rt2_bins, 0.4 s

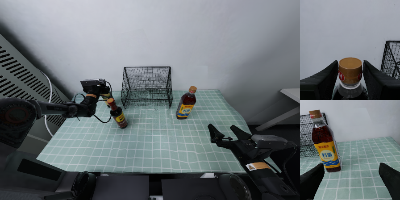R 185 -293 169, 98 1 -21, -1 -99 -11, 100. L 471 346 225, 100 8 3, 8 -100 0, 41. Camera 18 17 530, 69 2 -73, 0 -100 -2

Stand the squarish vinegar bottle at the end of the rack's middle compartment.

0 128 128 128 128 128 128 0 128 128 131 128 126 128 255
